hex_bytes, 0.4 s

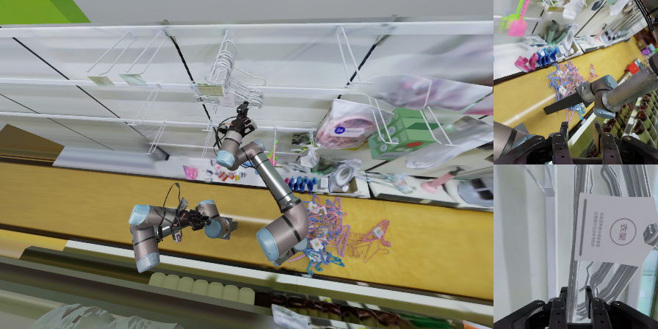R -34 522 525, 30 -3 95, 0 -100 -3, 27. L -253 767 1, 70 71 -8, 55 -61 -58, 36. Camera 1898, -6 92 38, 100 6 0

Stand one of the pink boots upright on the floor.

7C888E6D480E800802932800800800800800800947
